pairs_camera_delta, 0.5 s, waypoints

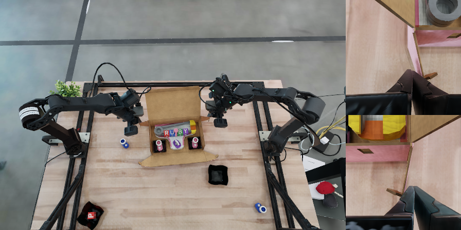R 181 4 1075, -42 42 81, -9 -90 42, 0. L -164 33 1060, 42 35 84, 9 90 -43, 0. Camera 1041, 0 -43 -90

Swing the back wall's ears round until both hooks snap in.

R: position x=-12 y=+24 z=-12 rotation rx=-0.5 ry=-0.1 rz=-0.1 | L: position x=+16 y=+22 z=-10 rotation rx=-0.3 ry=+0.4 rz=+0.2
